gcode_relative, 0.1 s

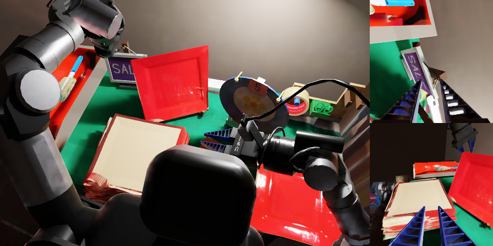R 311 -2 203, 14 98 -17, 99 -14 0, 25. L 580 356 224, 55 22 -80, 83 -17 53, 36. Camera -76 -40 843, 55 13 -83, 24 -97 0

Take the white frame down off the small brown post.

T1 G91 G1 X0.0 Y0.0 Z0.0 A0.0 B0.0 C0.0 S24.5
T2 G91 G1 X-0.2 Y4.3 Z-3.1 A-0.6 B0.8 C2.7 S36.4
